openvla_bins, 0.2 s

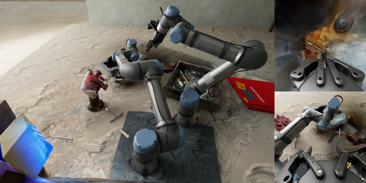R 99 -300 1159, -34 51 79, 68 -45 58, 88. L -112 -231 1596, -23 59 77, 69 -46 56, 8. Camera 892, -1 -79 -62

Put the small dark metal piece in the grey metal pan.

128 128 128 128 128 128 255 128 129 130 128 128 128 7
